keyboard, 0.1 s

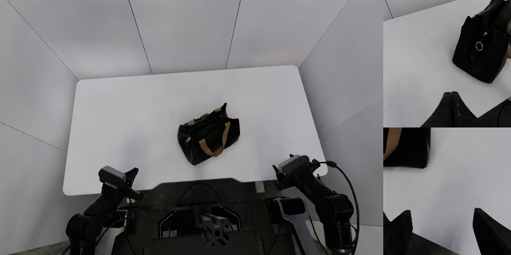R 301 731 148, -18 74 65, 84 -22 49, 61. L -199 723 118, 35 60 72, 90 0 -43, 0. Camera 991, -1 93 36, 100 1 0

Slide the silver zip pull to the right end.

R> a6 r2 w9 k1 q4 l1 x1 L> d7 f1 w8 k1 e2
